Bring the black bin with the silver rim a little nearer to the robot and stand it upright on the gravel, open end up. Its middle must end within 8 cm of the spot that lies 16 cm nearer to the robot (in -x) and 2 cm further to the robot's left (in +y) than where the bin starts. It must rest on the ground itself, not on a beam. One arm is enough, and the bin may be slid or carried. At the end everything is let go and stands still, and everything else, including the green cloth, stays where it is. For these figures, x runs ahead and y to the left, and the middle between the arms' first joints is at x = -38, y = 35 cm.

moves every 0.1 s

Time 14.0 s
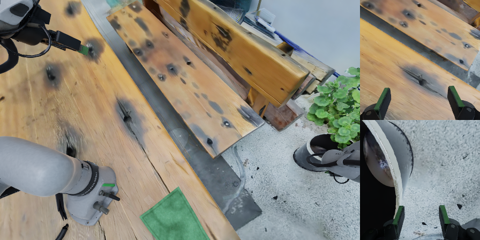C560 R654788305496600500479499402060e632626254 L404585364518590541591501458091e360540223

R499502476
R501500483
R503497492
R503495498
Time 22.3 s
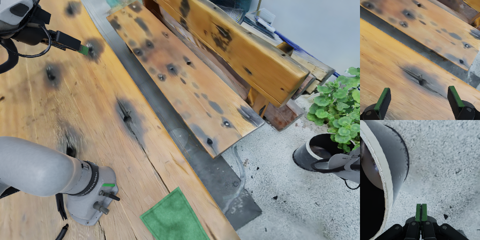C560 R660789300498600497497497400004e635627252 L404585364518590541591501458091e360540223

R507496498502492502500
R504495500502493502500
R503495502502495502496
R501495503502496502514
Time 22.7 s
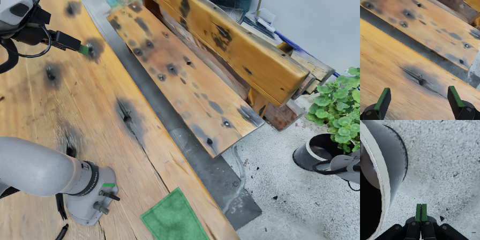C560 R662789299498600497502497400004e637627251 L404585364518590541591501458091e360540223

R500495504502497502500
R500495504502497502500
R500495504502497502491
R500495504502498502486
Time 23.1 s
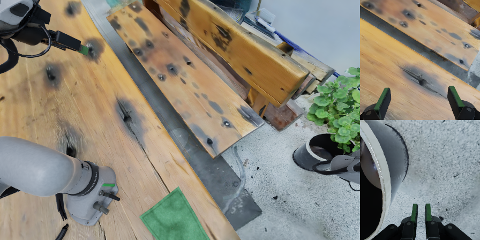C560 R662789299498600498504498400011e637627251 L404585364518590541591501458091e360540223

R500495503502499502489
R500496502
R499497500
R499498500
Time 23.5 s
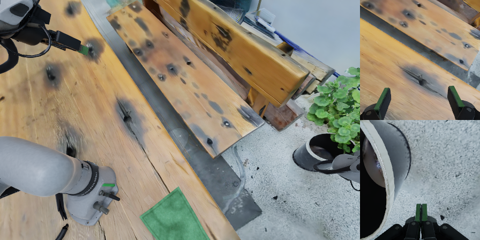C560 R662788300496600499505499400005e639626250 L404585364518590541591501458091e360540223

hold
hold
hold
hold
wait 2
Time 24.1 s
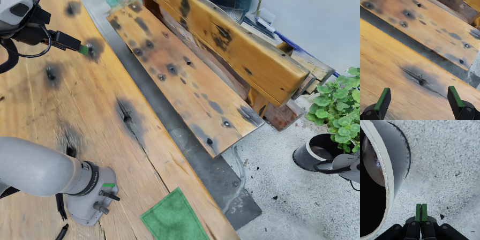C560 R662787300496600499505499400005e639625251 L404585364518590541591501458091e360540223

R496496501499504500522
R492491502499508500522
R488490507499512500540
R484490512499515499530
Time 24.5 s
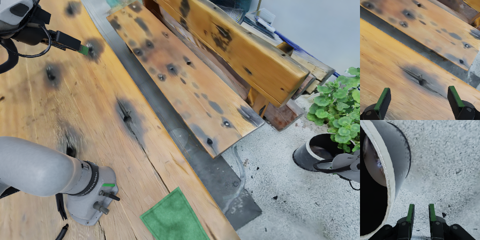C560 R661786300496600499501499400027e639624251 L404585364518590541591501458091e360540223

R483493516499516499532
R484496516498515499522
R488499514498514499512
R494501508498511499500
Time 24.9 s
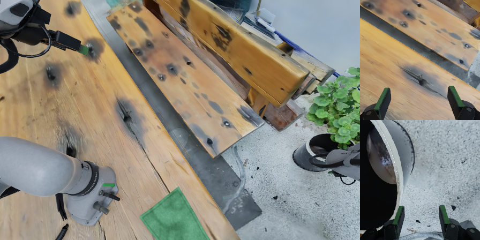C560 R655784306495600500489500401060e635623254 L404585364518590541591501458091e360540223

R500502508498509499500
R503503508498507499500
R504504509497507499500
R502505510497506499500
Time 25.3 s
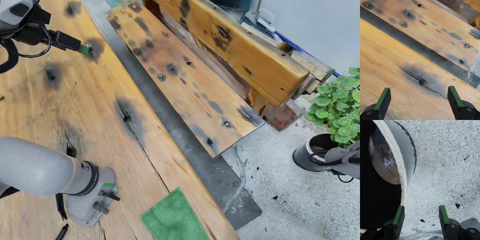C560 R655784308495600501485500401060e634623255 L404585364518590541591501458091e360540223

R501506508497506499500
R501509506498505499500
R501512504498504499500
R502512502498504499500
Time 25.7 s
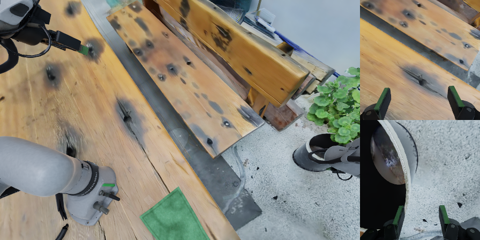C560 R655783310496600501483500401060e633623255 L404585364518590541591501458091e360540223

R502511501497504499500
R501510501497503499500
R501509502497503499500
R501508502498503499500
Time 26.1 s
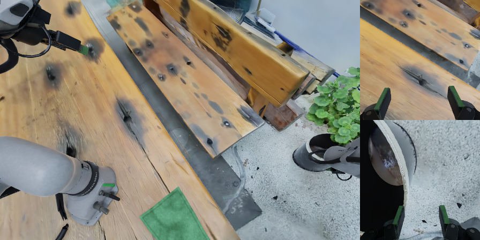C560 R655785309496600499482498402060e633625254 L404585364518590541591501458091e360540223

R501507504499503499500
R502504505
R503502505
R503500504
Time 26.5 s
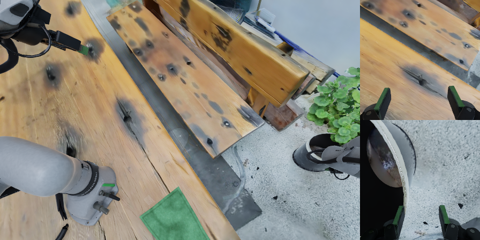C560 R655786310497600499480498402060e631627254 L404585364518590541591501458091e360540223

R503499502
hold
hold
hold
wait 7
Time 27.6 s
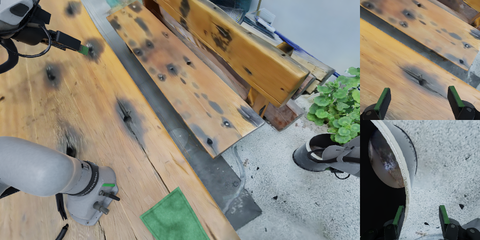C560 R655786310497600499480498402060e631627254 L404585364518590541591501458091e360540223

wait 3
R498499501
R498499501
R497500499
R496501497
R496502495
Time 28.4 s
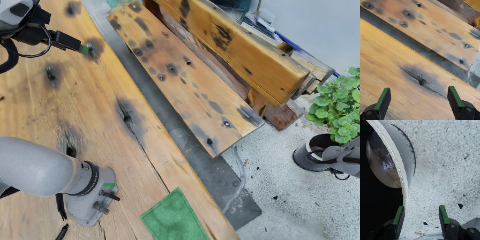C560 R655787309496600498479497402060e631627254 L404585364518590541591501458091e360540223

R496502494
R496502494
R497502495
R496502494
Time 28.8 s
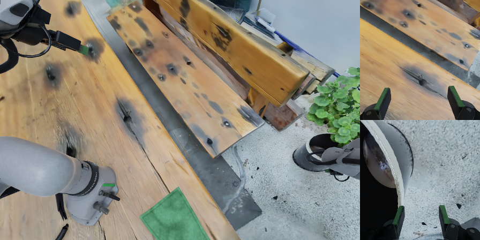C560 R654787307496600498479497402060e631627254 L404585364518590541591501458091e360540223

R496503493
R497503492501498500488
R499502491501496500488
R502502490501492500476
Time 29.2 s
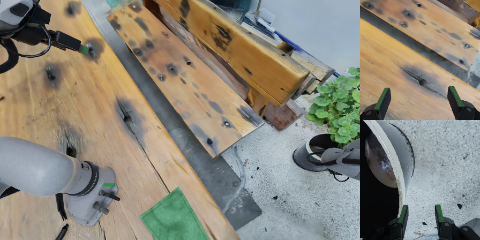C560 R654787307497600499480498402047e631626254 L404585364518590541591501458091e360540223

R504503487500489501486
R508501490501487500475
R510499496502486500486
R512498498503486500476
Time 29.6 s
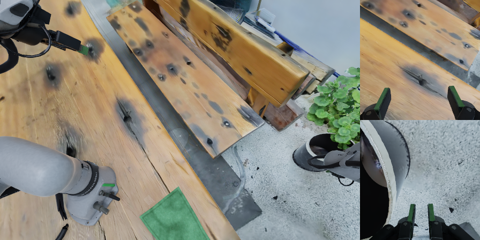C560 R656788303496600497490497401023e633626253 L404585364518590541591501458091e360540223

R511498498503487500486
R509498499503489500489
R508498499503490500492
R507498499503491499495
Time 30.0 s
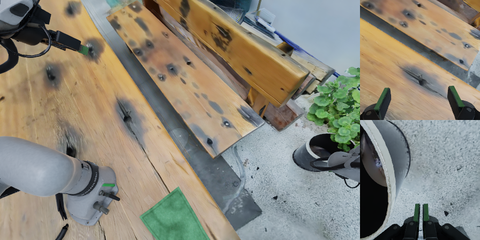C560 R659788302496600498498498400007e636626252 L404585364518590541591501458091e360540223

R507498500502492499500
R507498499502492499500
R507498499502492499500
R506498500502494500500
